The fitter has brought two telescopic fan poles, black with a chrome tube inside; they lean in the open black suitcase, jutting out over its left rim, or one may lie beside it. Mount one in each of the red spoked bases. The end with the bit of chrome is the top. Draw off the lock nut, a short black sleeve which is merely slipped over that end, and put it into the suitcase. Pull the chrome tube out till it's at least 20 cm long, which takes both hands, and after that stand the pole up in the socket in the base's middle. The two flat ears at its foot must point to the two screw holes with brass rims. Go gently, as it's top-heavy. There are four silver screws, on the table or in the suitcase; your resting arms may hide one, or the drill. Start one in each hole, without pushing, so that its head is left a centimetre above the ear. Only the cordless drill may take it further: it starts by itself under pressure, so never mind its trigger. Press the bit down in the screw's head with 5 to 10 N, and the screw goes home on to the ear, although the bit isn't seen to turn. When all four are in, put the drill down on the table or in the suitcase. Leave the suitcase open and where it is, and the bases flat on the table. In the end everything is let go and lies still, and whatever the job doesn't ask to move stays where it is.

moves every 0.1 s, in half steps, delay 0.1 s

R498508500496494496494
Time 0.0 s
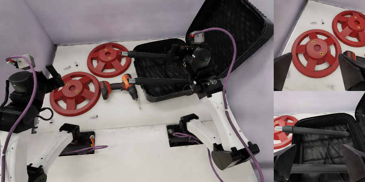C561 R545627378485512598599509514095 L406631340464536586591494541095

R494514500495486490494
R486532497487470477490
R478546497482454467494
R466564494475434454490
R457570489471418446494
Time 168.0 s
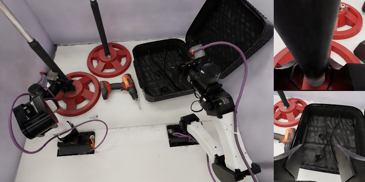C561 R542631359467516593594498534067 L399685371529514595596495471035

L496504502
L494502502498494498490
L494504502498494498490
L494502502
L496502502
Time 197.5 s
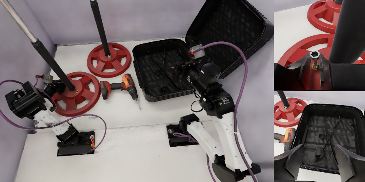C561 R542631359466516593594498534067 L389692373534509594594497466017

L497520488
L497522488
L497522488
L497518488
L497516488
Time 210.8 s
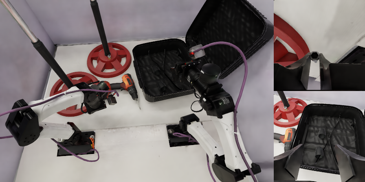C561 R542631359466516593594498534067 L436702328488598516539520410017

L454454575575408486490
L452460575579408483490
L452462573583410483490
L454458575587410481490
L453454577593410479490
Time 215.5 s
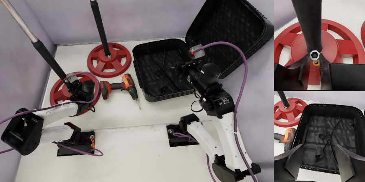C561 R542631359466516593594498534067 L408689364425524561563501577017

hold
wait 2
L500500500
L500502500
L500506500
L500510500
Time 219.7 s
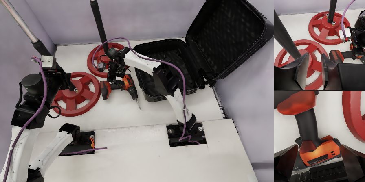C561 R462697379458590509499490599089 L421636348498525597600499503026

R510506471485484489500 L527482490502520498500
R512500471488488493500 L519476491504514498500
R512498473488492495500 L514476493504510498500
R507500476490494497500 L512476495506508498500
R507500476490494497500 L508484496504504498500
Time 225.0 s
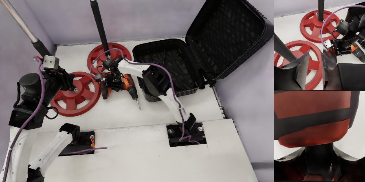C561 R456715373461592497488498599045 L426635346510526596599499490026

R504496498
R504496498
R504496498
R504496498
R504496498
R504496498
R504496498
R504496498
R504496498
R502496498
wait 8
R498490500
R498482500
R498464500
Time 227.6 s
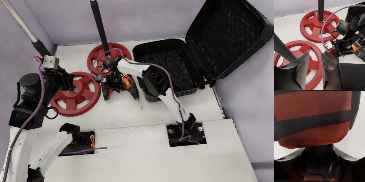C561 R459715370465593492486503599045 L426635346510526596599499490026

R489394445514564509490
R492394429518572509490
R492398431519580511490
R487402443525584513490
R486410463529586518490
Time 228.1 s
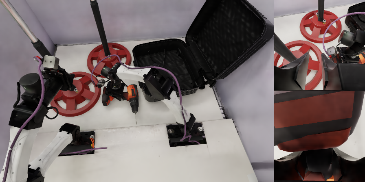C561 R463714355475597496516508598045 L426635346510526596599499490026

R487420475531586520490
R485428487531578522490
R480436495531568524490
R474446506531552526490
R469456518529538526490
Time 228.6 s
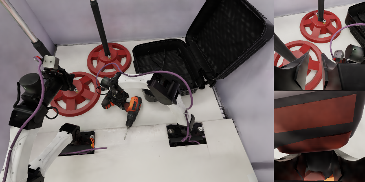C561 R466715347482598508549502587045 L426635346510526596599499490026

R470464526527526524490
R472472528525520521490
R470482526521516521490
R470492526521514521490
R471500524519512519490
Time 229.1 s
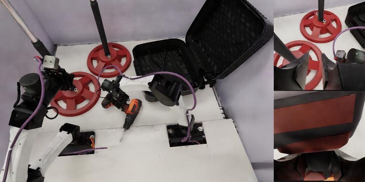C561 R466716346480597516558499581045 L426635346510526596599499490026

R471508524517512519490
R473510524515512517490
R473514524515512517490
R473514524515512515490
R473512524515512515490
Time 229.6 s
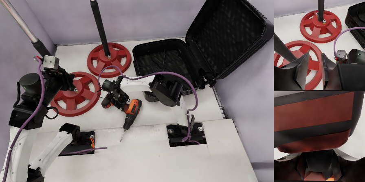C561 R466716346478596517558498581045 L426635346510526596599499490026

R473512524515512515490
R473512524515512515490
R473512524515512515490
R473512524515512515490
R473512524515512515490
R473512524513512515490
R473512524513512515536
R473512524513512515536
R473512524515512515534
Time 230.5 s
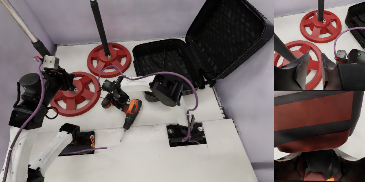C561 R465716347477596518559499581060 L426635346510526596599499490026

R483508523514510509500
R485510523514506507500
R485510521514504505500
R485510521514502505500
R489502519514502505500
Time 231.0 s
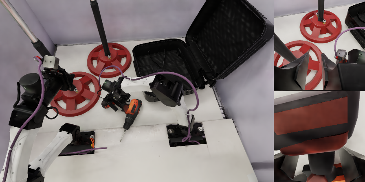C561 R464716347475595519562501579079 L426635346510526596599499490026

R491496518514502505500
R497478512512502505500
R506460506512502505500
R516436499514502505500 L508512500492496498514
R526412494514502505500 L518524499486492493514
R542390498520504509500 L540556496471480486526
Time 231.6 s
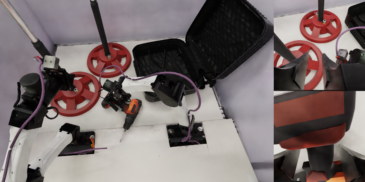C561 R465715346475595519562501578079 L426635346510527596599499490028

R556384503523508511500 L548584495455466481516
R583384513533514516500 L559618491439446478527
R601384526539520518500 L557638491429426478516
R614382539547524525500 L559650489425414478527
R617376553550528529500 L561650483425410476516
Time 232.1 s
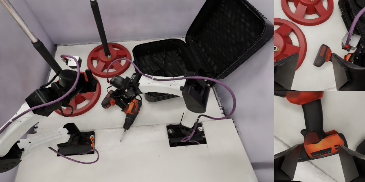C561 R478692343465589529565500576079 L446651347506555583599487502071

R621376561554532531500 L561644477425408474517
R620376565554532531500 L566636470426410472506
R623380561556532529500 L576632462426414470500
R625382559555532525500 L587636457422418471500
R629386555555532523500 L579626454423424476500
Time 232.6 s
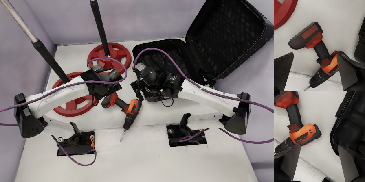C561 R500669348454571553576500565079 L463675350484585550586487549089

R629386553555532521500 L573612456429432478500
R631388552553534519500 L548578461443446483500
R629386548553534519500 L528552466457458487500
R614394541549530517500 L510524473470472492500
R594398533547524515500 L497506480482482497500
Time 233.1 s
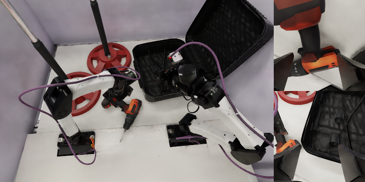C561 R530644356460538583590500544079 L478698348486599509561502579089

R561412528539512510500 L487500483488490501500
R537420522536506508500 L483498485490494505500
R511436517528498506500 L479500487490494505500
R497444512524494503500 L477500487492496508500
R493450510522494501500 L477500487492496508500
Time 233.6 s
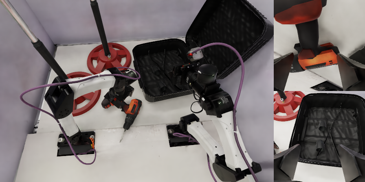C561 R542636358468525591594502533079 L480698348490599505557502582089

R499452512520498499500 L479500487494498508500
R505454512520502499500 L485500487494500506500
R507454512520504499500 L488500491
R507456512518504499500 L494500496
R505464510516504501500
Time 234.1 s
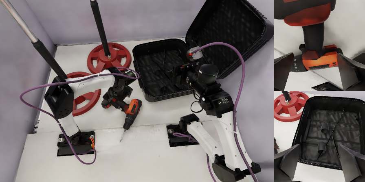C561 R541634358465521591593500536079 L478698347487599501556506583089

R506476508510504501500
R506492504
R504502502
R504506500
R502506500
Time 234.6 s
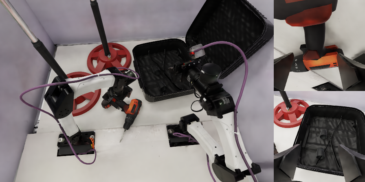C561 R541630359465515592593499536079 L477698346486599501556507583089

R502506500
R500506498
R500506498
R498506498
R498506498
R498506498
R500506498
R500506498
R500506498
R498506498
R498506500
R498506500
R500504500
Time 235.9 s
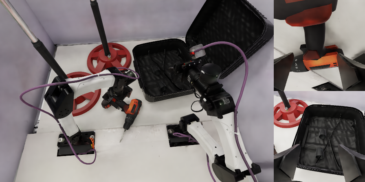C561 R542630358466516593594498535079 L477698346486599501556507583089

hold
L498504500
L498508500500500502500
L496518500502500504494
L492530500502500504494
L490544501502500506493
L488554503502500506500
L491556510504500504495
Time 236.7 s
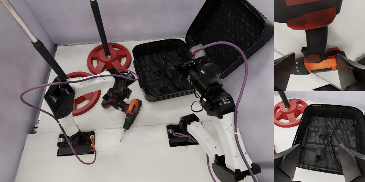C561 R542630358466516593594498535079 L477701346486599500556508583083

L491558512
L493554514
L495540514
L495534512
L493532510
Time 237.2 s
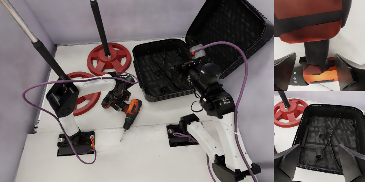C561 R542630358466516593594498535079 L476708346486599501556507583079

L492534508502500506500
L490536505502500506500
L490536505502500506500
L488534505502500506500
L490528507502500506500
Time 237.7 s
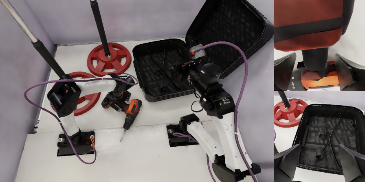C561 R542630358466516593594498535079 L476711347486599501556507583079

L492524506502500506500
L492520504502500506500
L490518503500500506500
L490518501500500508500
L490518501500500508500
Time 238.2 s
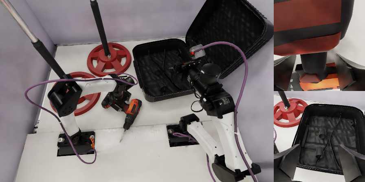C561 R542630358466516593594498535079 L476712347487599502556506583079

L490516501500500506500
L494510502
L498502502
hold
L500498500500500500460
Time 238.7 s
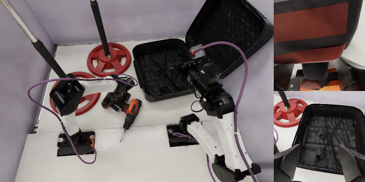C561 R542630358466516593594498535079 L475714347484599502556508582079

L500498500500500500460
L500498500500500500460
L500498500500500500460
L500498498500500500460
L500498498500500500460
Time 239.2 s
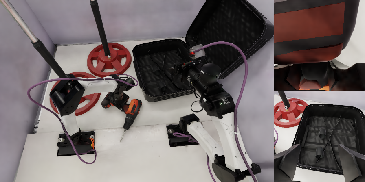C561 R542630358466516593594498535079 L475714348484599502556507582045

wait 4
L502492500
L502484500
L500466500
L500448500
L498424508504498500490
L497400516506496500490
L494380538516494499490
L493368556524492495490
L490362570533490490490
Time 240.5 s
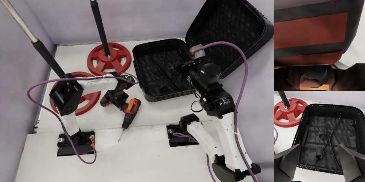C561 R542630358466516593594498535079 L473710349479598502555510583045

L488356575539490488490
L492368564537492486490
R492502508500496500500 L492366564539494486490
R485506515500492500500 L490366568543494484490
R483506515500492500500 L494374562539494484490
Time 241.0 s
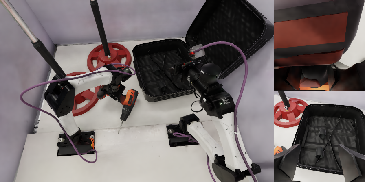C561 R541631359466517593594499535079 L469699358477596513550501586045

R464508530502482500496 L492362574547494483490
R447508543506472500500 L491352584553494481490
R454502535508474500500 L500364572549496481490
R462496528508478500500 L502372564545496483490
R456490530512474501500 L504370566549496483490
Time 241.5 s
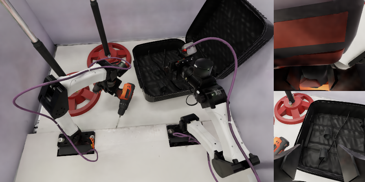C561 R536636364459521589591500542076 L464692364476595521548493588045

R444488541514466503500 L504364572553496481490
R452494537512470501500 L506368566551496479490
R466494526510478499500 L510372565549496479490
R469486518514478501500 L510370567551494479490
R456484526516472501495 L510364575555494477490
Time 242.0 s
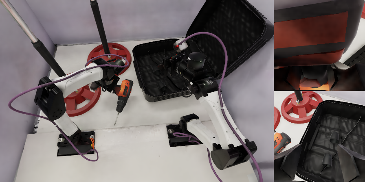C561 R529640372448523582585502553076 L462687367475593528547486587045

R460486526516474501495 L512368573553494477490
R471490518512480499500 L514370571553494477490
R462498526510476499500 L510358577560494475490
R471486514514480501500 L514364571555494477490
R477480513514484501500 L514368567553494477490
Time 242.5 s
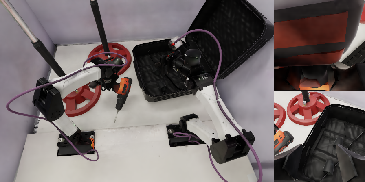C561 R524641376439521576578502562071 L461684369475591533547481586045

R471486518512480501500 L512364571557492477490
R477484511512484501500 L512368567553494477490
R481482509512486501500 L514370567554494475490
R469486520512478501500 L510354577562492473490
R473480514514480501500 L510358573560492475490
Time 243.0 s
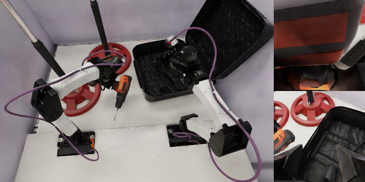C561 R520643379434521572574503567071 L460682371476590537546477586045

R477482513514484501500 L512362571558492475490
R488472503514490501500 L512370563553492477490
R471468516518480501500 L510360573562490475490
R473470514516480501500 L510360571562490475490
R475472513514482501500 L510362571560490475490
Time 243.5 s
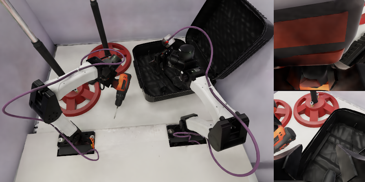C561 R516646382429522567569503572071 L460680373476588542546472584045

R486466503516488501500 L510366565558490475490
R477456509520484503500 L506362568560490475490
R479458509518484503500 L506364566558490475490
R481462509516486503500 L508366565558490475490
R488462503516490501500 L509368561556490475490
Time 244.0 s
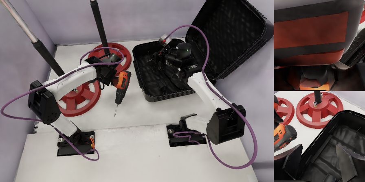C561 R514648384426522563565504576071 L459677375477586546546468583045

R469466518516480501500 L504352570566488474490
R471466518516482501500 L506354568566488474490
R475468517516484503500 L506356568564488474490
R486466503516488503500 L506358564560488475490
R490458495518490503500 L508362563558490475490
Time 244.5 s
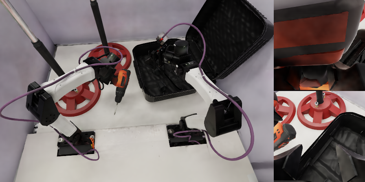C561 R511649388423523560562504578071 L459676376477584549545464582045

R492462496516492501500 L511366559556490475490
R492464496514492501500 L511366559556490475490
R473474514514482501500 L506350570566488472490
R473478516512484503500 L506364566560488473490
R467492524508482502500 L508376567558488475490
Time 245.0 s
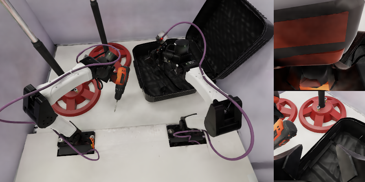C561 R510646388420518557558500581071 L458669378479579557543455578045

R456518534500476500500 L506388568557488479490
R441524545500468500500 L508388571561490479490
R441520545500468500500 L508390569561492477490
R435524542500464500500 L502380568567490476490
R432522538502460500500 L496372568572488474490
